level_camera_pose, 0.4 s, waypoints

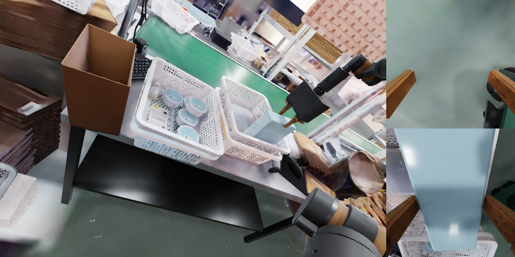R 560 247 570, 1 100 5, 6 5 -100, 61. L -291 910 -336, -13 98 16, 75 -1 66, 72. Base. Head -49 54. Camera 509, 33 60 73, 88 -48 0
R640562392501600505506505400061 L427727166487598516575499566072 B500500500 E500500

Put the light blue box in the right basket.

R640568393501600506506506400072
